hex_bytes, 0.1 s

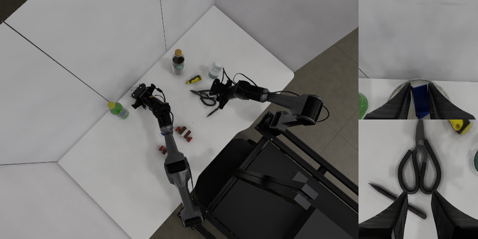R 190 1147 281, -31 95 11, 35 0 94, 29. L -213 1137 305, -62 59 53, 66 2 75, 21. Camera 1233, 0 99 14, 100 0 0

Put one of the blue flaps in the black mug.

800800800800800800B857FF7FA800800800800D45
